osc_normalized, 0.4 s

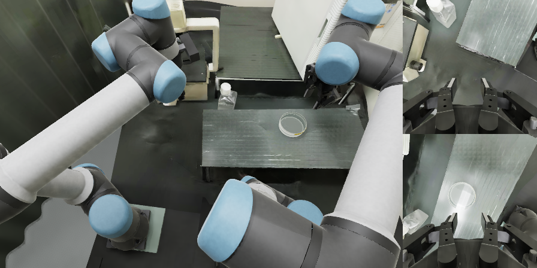R 336 -316 356, 0 -1 -100, -92 -39 1, 40. L 362 97 345, 0 -13 -99, -92 -39 5, 40. Camera -156 -8 953, 51 4 -86, 5 -100 -1

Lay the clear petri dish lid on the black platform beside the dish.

[0.002, -0.123, -0.252, 0.009, -0.001, -0.436, 0.06, 0.083, -0.696, -0.242, -0.122, -0.023, -0.438, 0.06]
